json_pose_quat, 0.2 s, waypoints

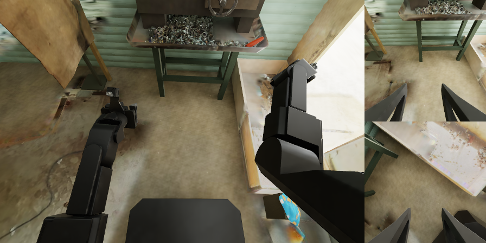R 657 -375 78, 33 -20 -92, -82 -55 -18, 44. L 559 215 112, 89 -8 -44, -9 -100 0, 48. Base. Camera 218 27 586, 50 -1 -86, 0 -100 1
{"right": {"position": [0.657, -0.375, 0.078], "rotation": [0.006, 0.857, -0.477, 0.196], "gripper": 0.044}, "left": {"position": [0.559, 0.215, 0.112], "rotation": [0.025, 0.847, -0.040, 0.529], "gripper": 0.048}, "base": [0.000, 0.000, 0.000]}

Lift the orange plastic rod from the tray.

{"right": {"position": [0.657, -0.375, 0.077], "rotation": [0.006, 0.856, -0.478, 0.194]}}
